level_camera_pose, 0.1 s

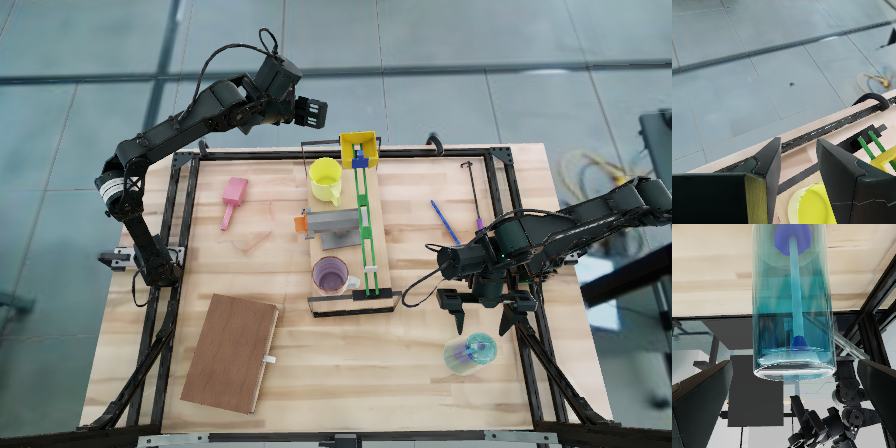R 284 863 138, -2 71 -71, 100 -1 -3, 80. L -92 737 613, 37 69 62, 91 -13 -40, 23. Camera 1036, -2 92 40, 100 2 0
R571716284498571429600499497080 L477684403537569562591487460023

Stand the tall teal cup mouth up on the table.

R571717284498571430600500498081 L477684403537569562591487460024
